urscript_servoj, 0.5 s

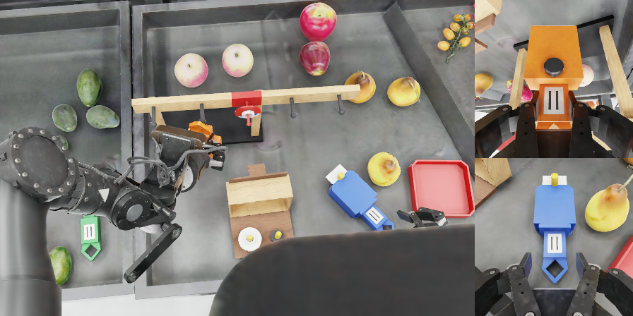R joints 32 -36 -24 60 74 27 -2, 284 -294 61, 47 40 -79, 65 -76 1, 63. L joints -78 7 44 -82 51 30 31, 447 116 192, 70 -21 -68, 28 96 0, 39. Camera 101 48 1053, 33 0 -94, -1 -100 0
servoj([0.5664, -0.6229, -0.4235, 1.0417, 1.2972, 0.4703, -0.0301]) # right
rq_move(70) # right
servoj([-1.3576, 0.1151, 0.7730, -1.4258, 0.8914, 0.5203, 0.5432]) # left
rq_move(141) # left

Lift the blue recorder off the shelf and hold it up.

servoj([0.5324, -0.4780, -0.3848, 0.8258, 1.3476, 0.4543, -0.1172]) # right
servoj([-1.3390, 0.1066, 0.7156, -1.3366, 0.8980, 0.4363, 0.5154]) # left
rq_move(255) # left
